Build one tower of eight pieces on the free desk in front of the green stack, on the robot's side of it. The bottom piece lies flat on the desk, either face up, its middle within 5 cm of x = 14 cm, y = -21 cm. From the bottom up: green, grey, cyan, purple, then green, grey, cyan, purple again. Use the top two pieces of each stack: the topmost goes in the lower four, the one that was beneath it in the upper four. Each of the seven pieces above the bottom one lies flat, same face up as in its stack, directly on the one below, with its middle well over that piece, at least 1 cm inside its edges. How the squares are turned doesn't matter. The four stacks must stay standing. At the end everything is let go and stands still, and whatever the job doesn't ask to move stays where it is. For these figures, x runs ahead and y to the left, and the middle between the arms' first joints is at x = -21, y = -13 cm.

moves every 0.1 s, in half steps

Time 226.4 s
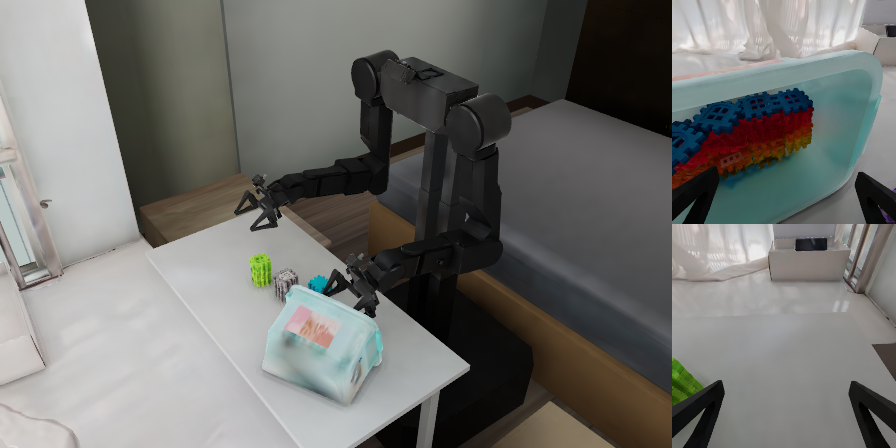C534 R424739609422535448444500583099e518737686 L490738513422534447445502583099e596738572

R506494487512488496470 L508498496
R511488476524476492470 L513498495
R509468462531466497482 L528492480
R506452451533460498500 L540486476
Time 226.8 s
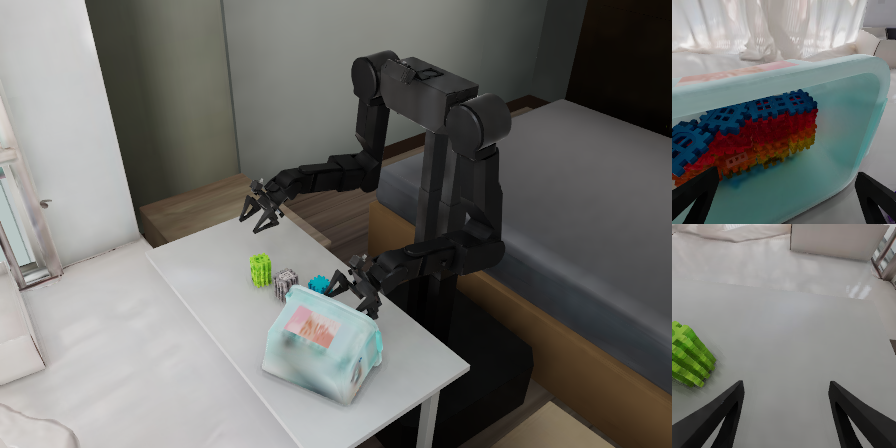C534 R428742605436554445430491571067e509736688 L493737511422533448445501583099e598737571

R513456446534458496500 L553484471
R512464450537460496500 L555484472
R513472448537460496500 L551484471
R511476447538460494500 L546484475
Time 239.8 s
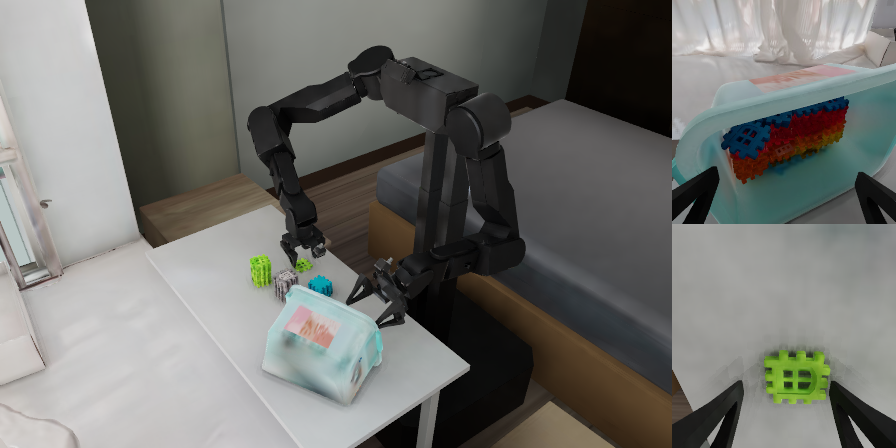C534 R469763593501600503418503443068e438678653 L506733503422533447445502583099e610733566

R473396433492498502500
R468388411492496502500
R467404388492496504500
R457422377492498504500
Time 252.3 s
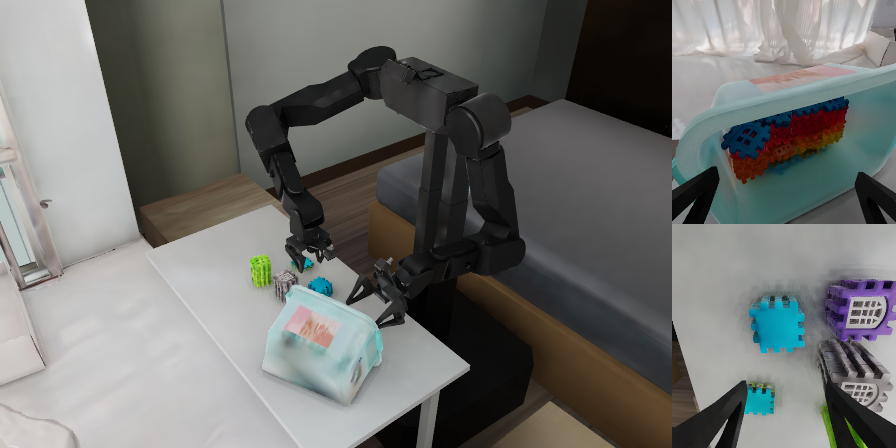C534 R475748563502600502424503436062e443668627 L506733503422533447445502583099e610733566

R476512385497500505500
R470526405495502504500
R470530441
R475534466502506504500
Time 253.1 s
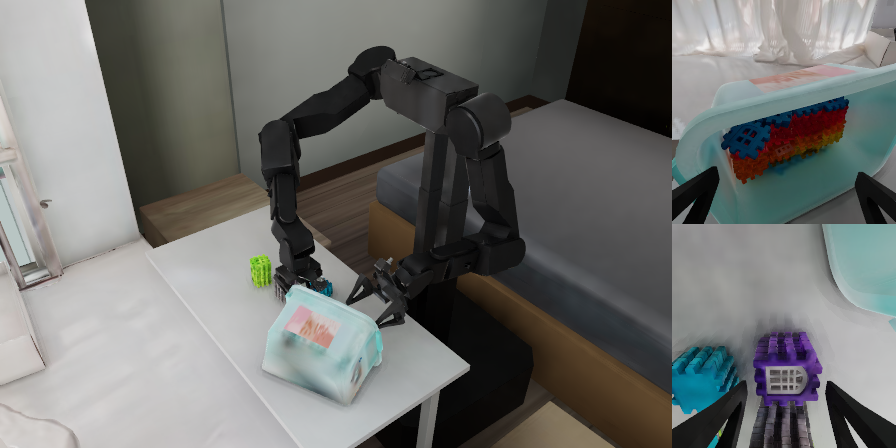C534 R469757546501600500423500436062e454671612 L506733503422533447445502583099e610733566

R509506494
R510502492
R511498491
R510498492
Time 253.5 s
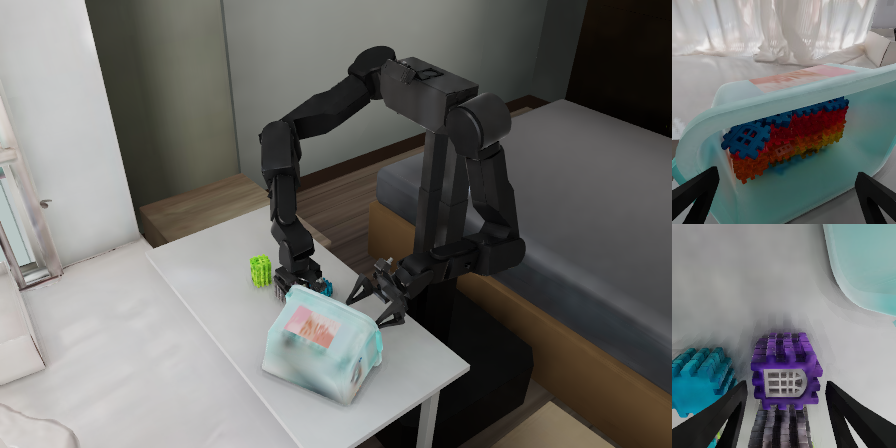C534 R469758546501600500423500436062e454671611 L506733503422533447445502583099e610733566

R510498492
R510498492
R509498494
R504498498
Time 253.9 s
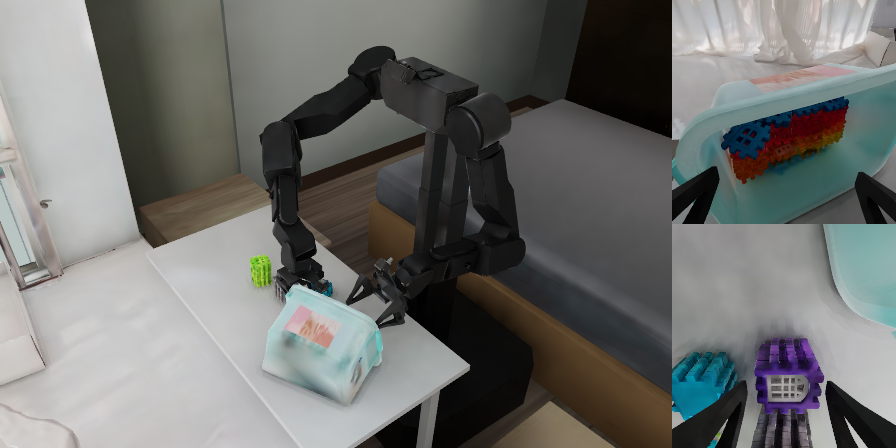C534 R470757545501600500423500436062e455671611 L506733503422533447445502583099e610733566

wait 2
R500500500
R500502500
R500502500500500500476
R500502500500500500476
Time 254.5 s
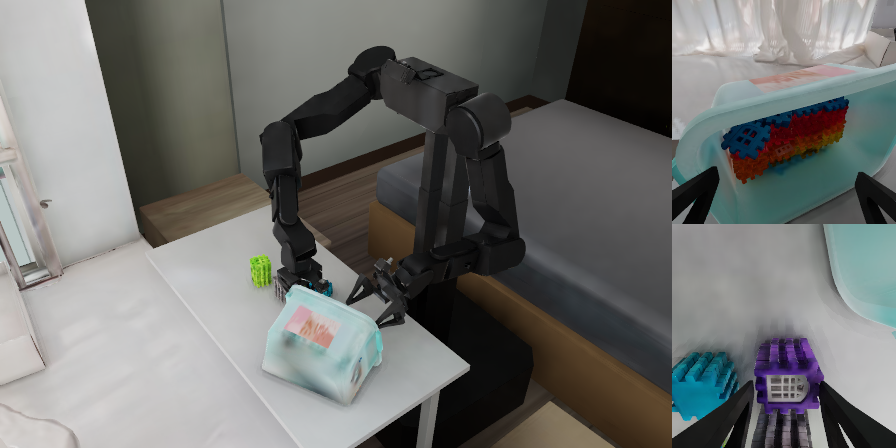C534 R470757545501600500424500436048e455671611 L506733503422533447445502583099e610733566

R500502500500500500487
R500500500500500500495
R500502500500500500495
R500500500500500500495
R502486501500500500505
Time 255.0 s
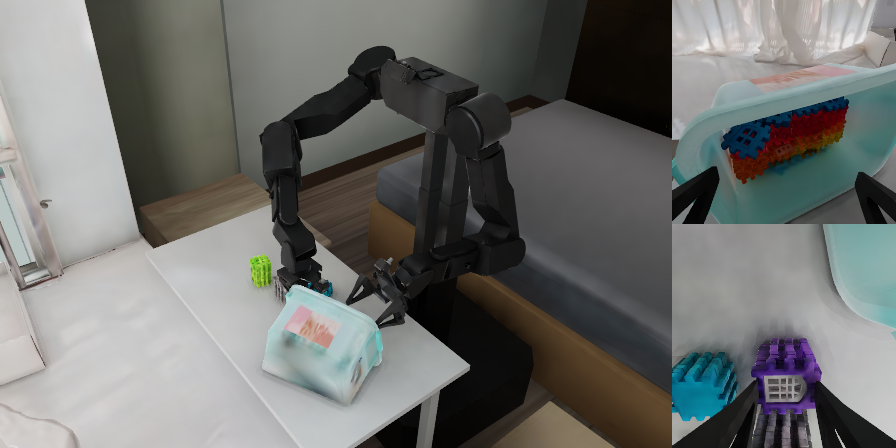C534 R470757545500600500423500436044e454671611 L506733503422533447445502583099e610733566

R504472501
R514444507
R520420513496500499500
R516412547493502500500
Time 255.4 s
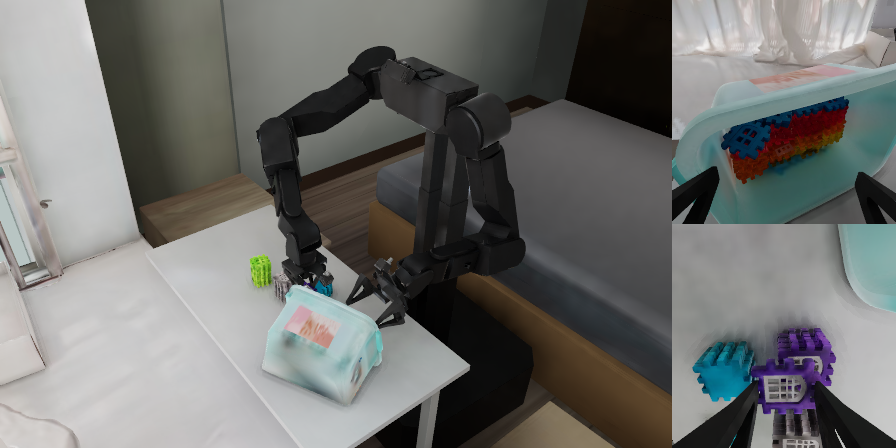C534 R473751549499600502422500438044e451669615 L506733503422533447445502583099e610733566

R520422581494502498500
R513464613496500495500
R503492618496500495500
R489520616498500499500
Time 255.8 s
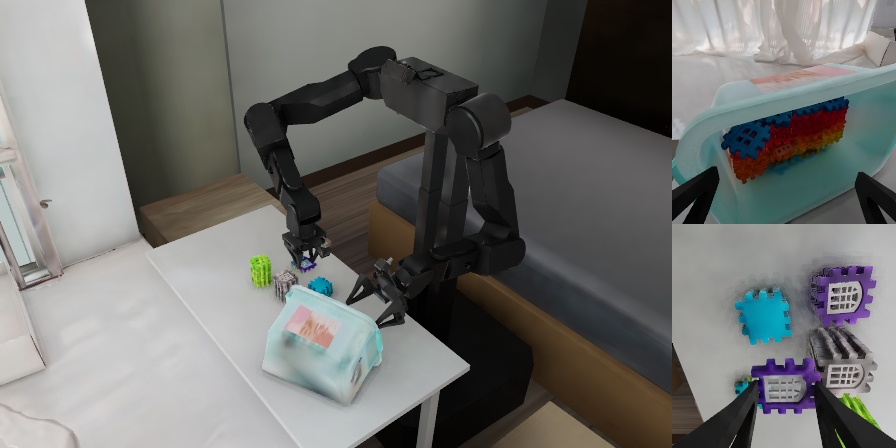C534 R471746568499600499419499441044e441667633 L506733503422533447445502583099e610733566

R493540618499502497500
R496554606
R494550590502500497500
R496540560
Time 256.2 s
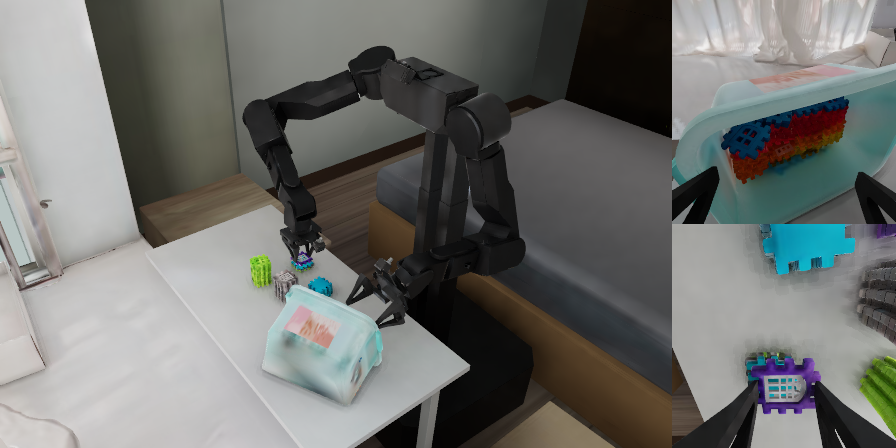C534 R468756586499600499418499443044e437672648 L506733503422533447445502583099e610733566

R500532539
R504524522
R502520516
R497516512
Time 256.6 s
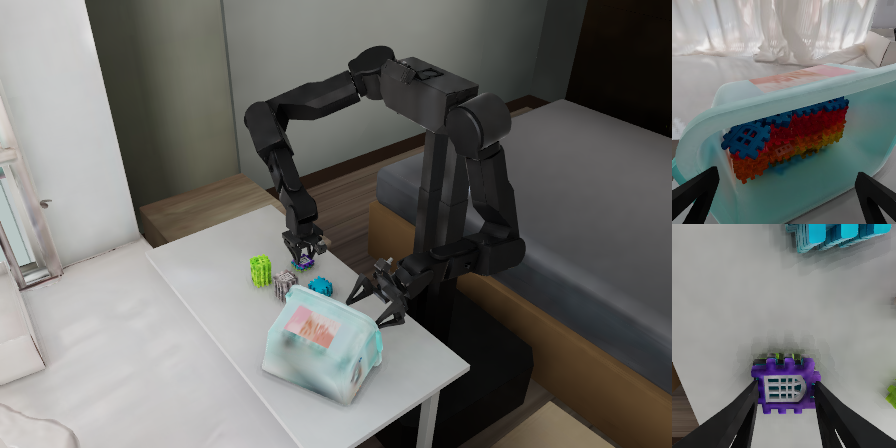C534 R470761590501600499419500442044e438674651 L506733503422533447445502583099e610733566

R493514510
R493508507
R491502506
R492500504
R492500504
R492500504
R492500504
R492500504
R494500506
R492500504
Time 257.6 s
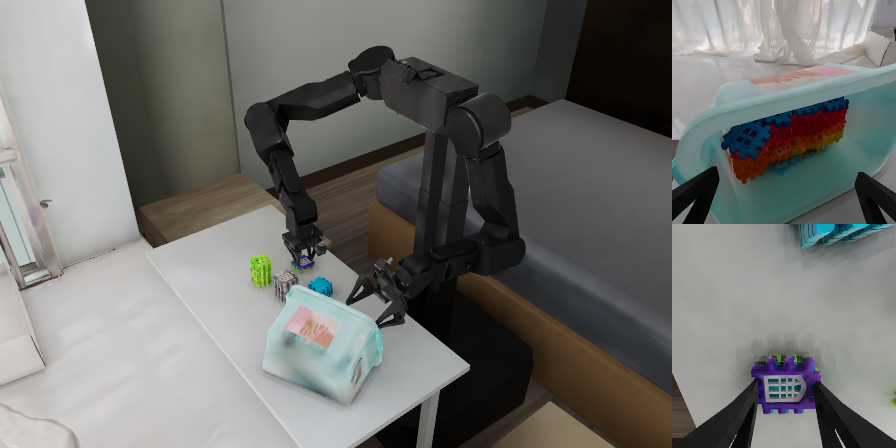C534 R470762590501600499419500442044e438675651 L506733503422533447445502583099e610733566

R495500504
hold
hold
hold
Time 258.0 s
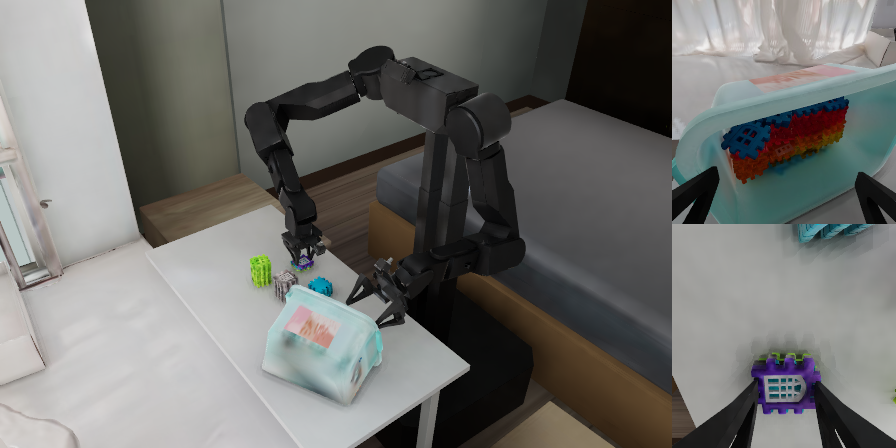C534 R469762591501600499418500442044e438675652 L506733503422533447445502583099e610733566

R500500500500502500526
R500498500500502500526
R501486498498500499516
R503472495
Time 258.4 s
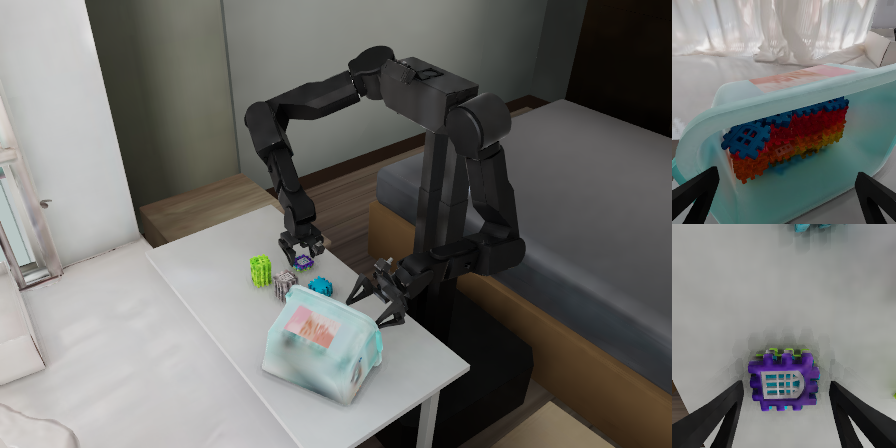C534 R468763592500600500418500443068e437674652 L506733503422533447445502583099e610733566

R493446486498502499500
R485422473496504499500
R454400447492512502500
R438396439493518500500
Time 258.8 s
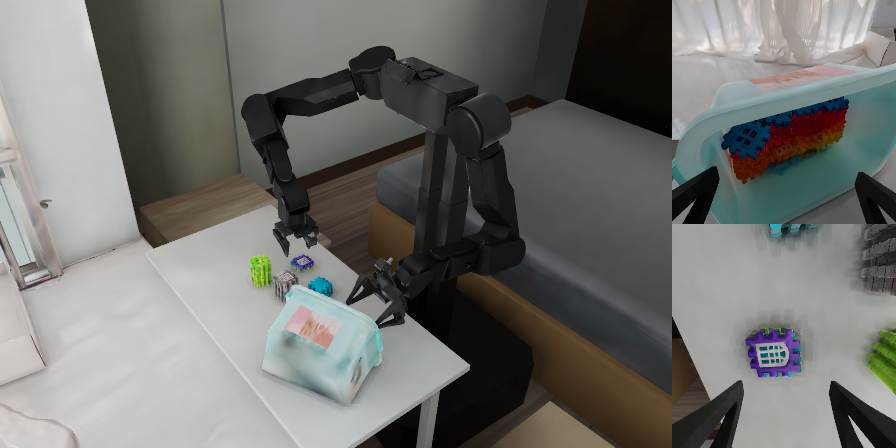C534 R464751589503600502414504449068e436668653 L506733503422533447445502583099e610733566

R413414429493520503500
R397434423494524506500
R407468427495522504500
R426492431495514504500
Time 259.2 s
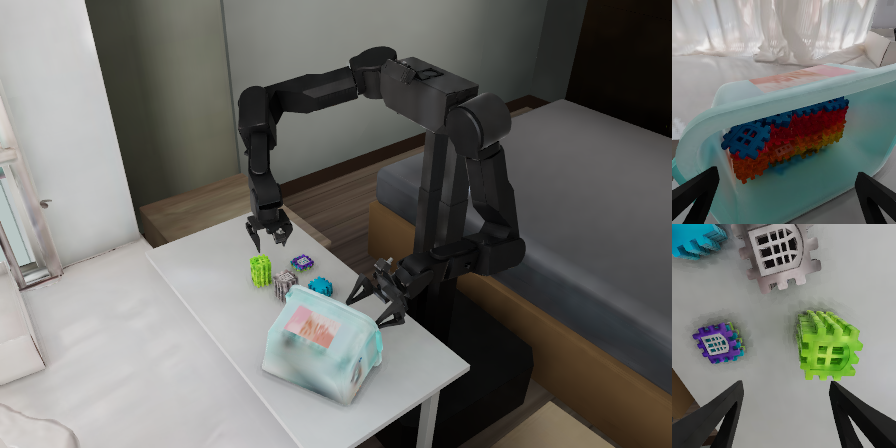C534 R446743579501600501408502461068e435662649 L506733503422533447445502583099e610733566

R451512450496510502500
R471518464497508501500
R490518479
R501522484
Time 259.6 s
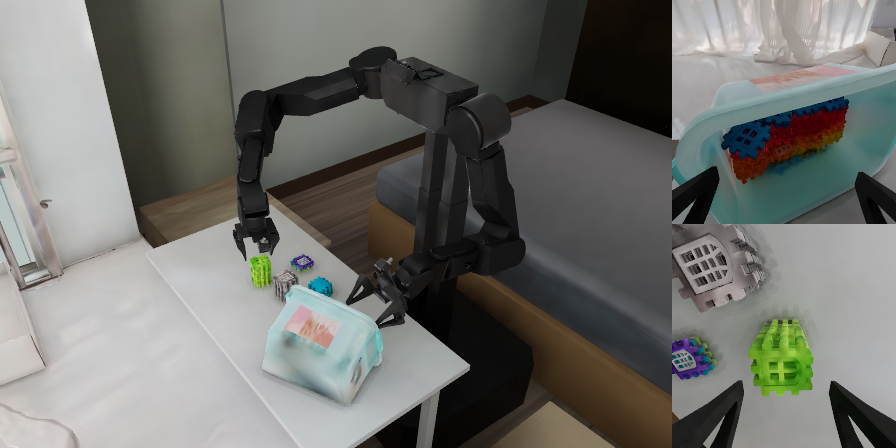C534 R439746575500600500406500466068e436663644 L506733503422533447445502583099e610733566

R511518488
R511512488
R511506488
R512504489
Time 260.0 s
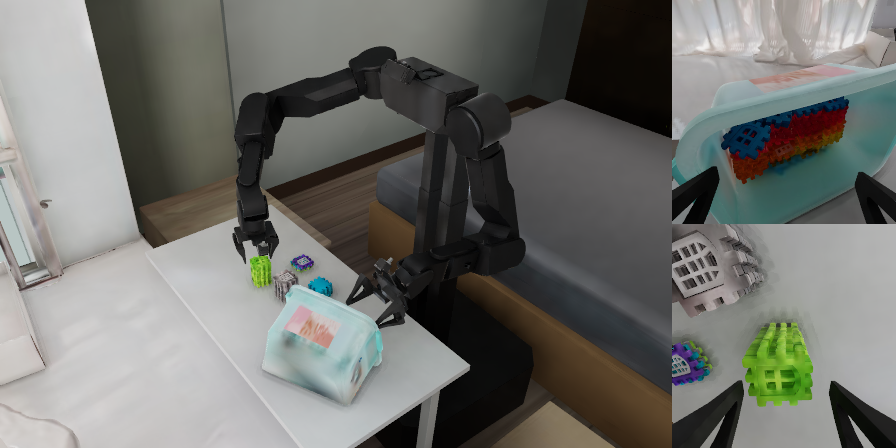C534 R439748574501600500406501466068e437664644 L506733503422533447445502583099e610733566

R513502487
R515502488
R515502488
R514500490
R511500491
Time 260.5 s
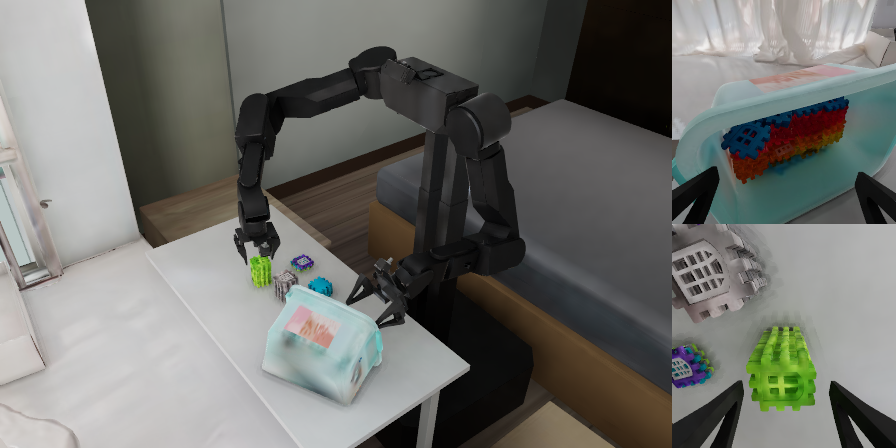C534 R440748573501600500406501466068e437664643 L506733503422533447445502583099e610733566

R506500494
R504500498
hold
hold
hold
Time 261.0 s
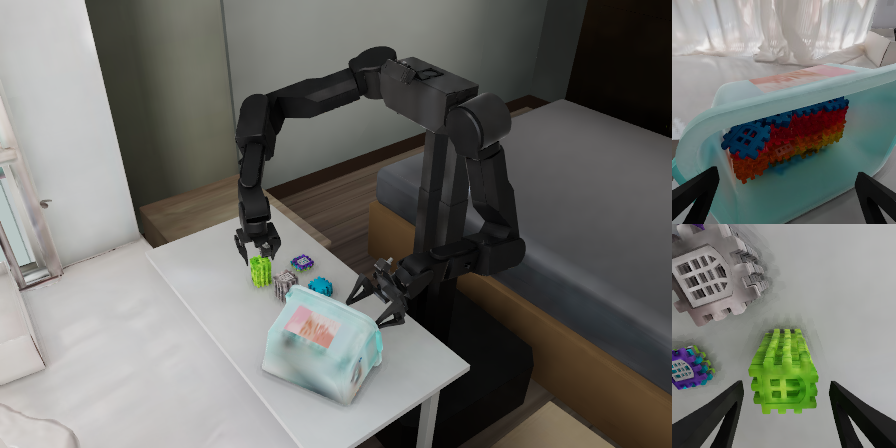C534 R440749573501600500406501465068e437665643 L506733503422533447445502583099e610733566

R500498500499500502470
R500498500500500500470
R503498499500498500483
hold
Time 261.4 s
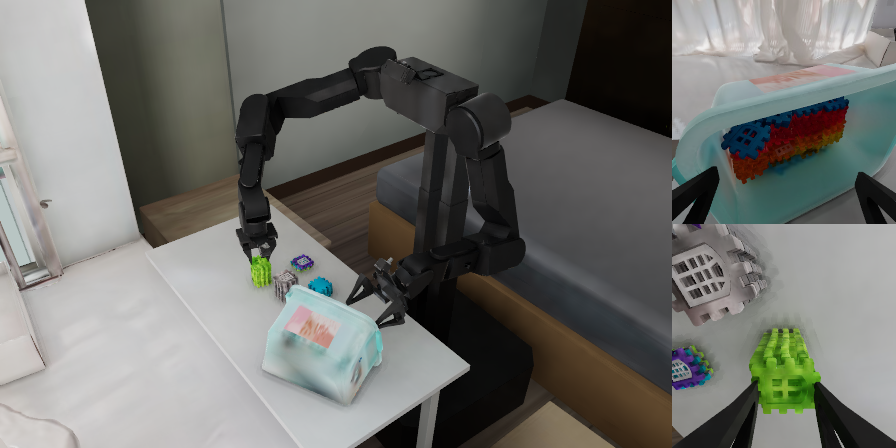C534 R440749573500600500406500465043e437665643 L506733503422533447445502583099e610733566

R503498499500500500495
R503498499498500499495
R506484502500500500505
R507472507
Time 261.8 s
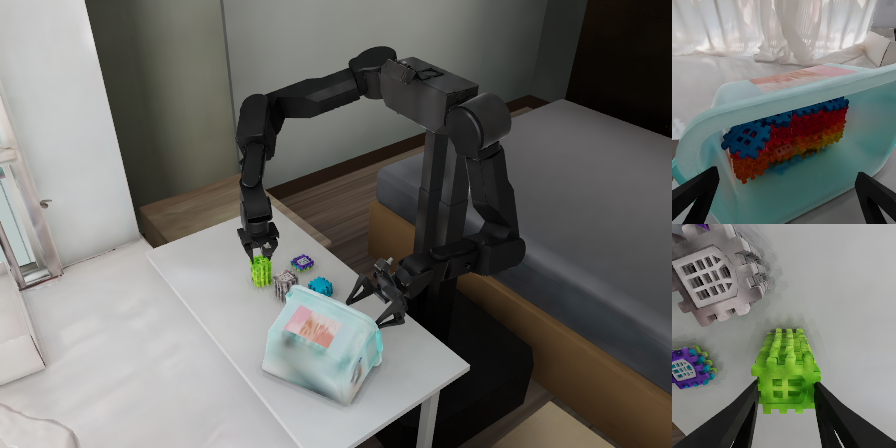C534 R442748573501600501406501465043e437664643 L506733503422533447445502583099e610733566

R533460522498494499500
R546452539497490501500
R572478554496478499500
R593510555494470501500
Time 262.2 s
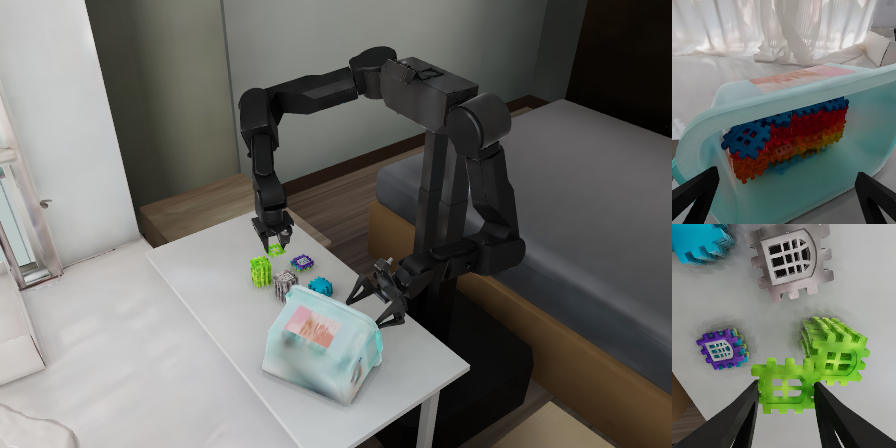C534 R452744581500600499410499457043e435664650 L506733503422533447445502583099e610733566

R593546555498472499500
R591576562503474495500
R558570549504484498500
R533552534504492498500
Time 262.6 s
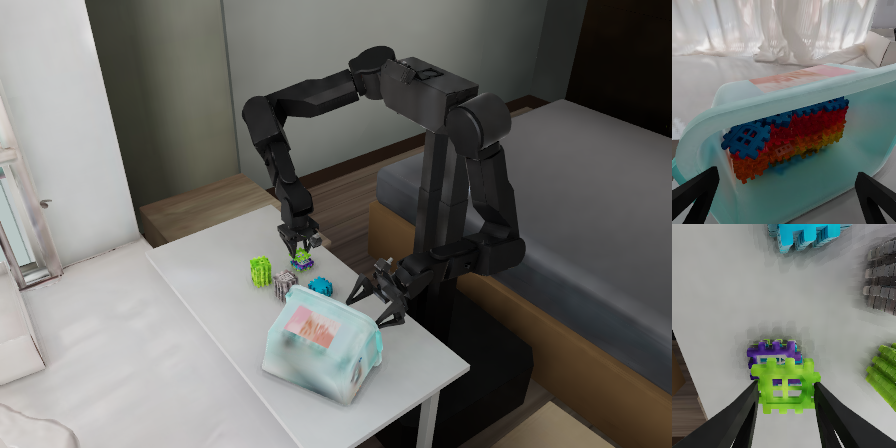C534 R468755589501600499418500443043e436671652 L506733503422533447445502583099e610733566

R510534517
R504530512
R499526509
R494522506
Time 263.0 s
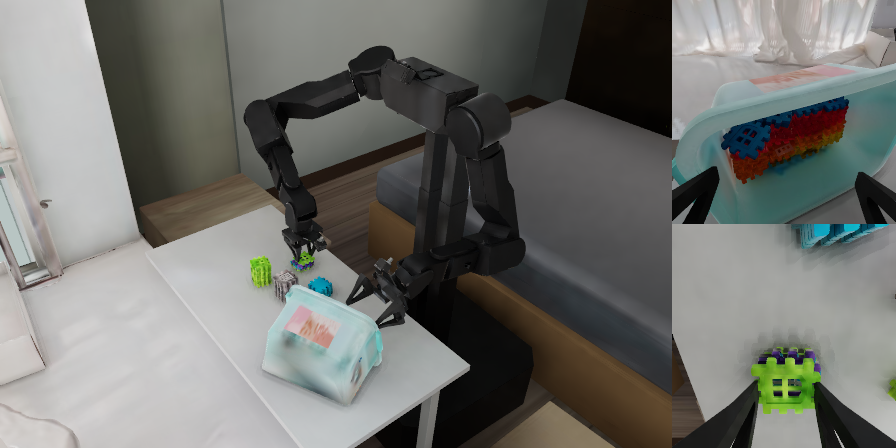C534 R470760591502600499419501442043e437674653 L506733503422533447445502583099e610733566

R491516503
R491510503
R494508501
R493508503
R493506500
R494506501
